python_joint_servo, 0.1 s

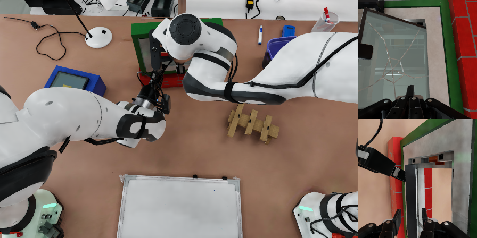R joints 50 26 0 -97 -30 139 -26, 527 8 246, 47 6 -88, 88 10 47, 38. L joints -75 35 23 -126 143 113 -87, 536 67 172, 93 -36 1, 2 0 -100, 0. Camera 0 2 927, 38 0 -93, 1 -100 1
right.servo_j([0.875, 0.449, -0.003, -1.694, -0.516, 2.431, -0.457])
right.gripper.move(0.038)
left.servo_j([-1.305, 0.615, 0.404, -2.199, 2.491, 1.964, -1.522])
left.gripper.move(0.000)

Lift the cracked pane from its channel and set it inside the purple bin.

right.gripper.move(0.035)
